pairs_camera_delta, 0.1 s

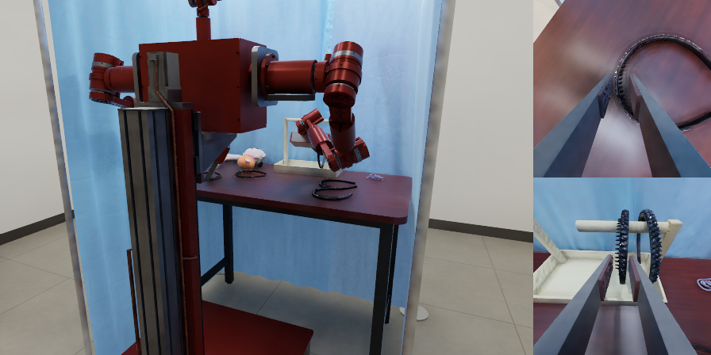R 234 -129 1585, 35 21 91, 92 9 -38, 20. L -255 -1 1517, -47 87 16, -12 -25 96, 20. Camera 387, 0 -97 -25

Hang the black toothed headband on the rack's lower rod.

R: position x=-2 y=-1 z=-5 rotation rx=+0.0 ry=+0.0 rz=+0.0 grip=+9 | L: position x=+0 y=+0 z=+0 rotation rx=+0.0 ry=+0.1 rz=+0.2 grip=-20
